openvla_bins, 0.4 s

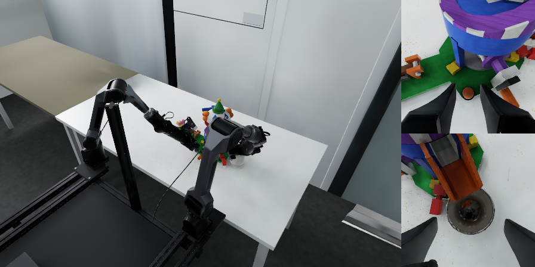R 188 98 1254, -16 40 90, 95 -19 26, 94. L -25 50 1349, 64 37 68, 41 57 -71, 34. Camera 948, 1 -77 -63

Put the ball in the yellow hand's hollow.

128 128 128 128 128 128 242 128 134 133 128 128 128 87
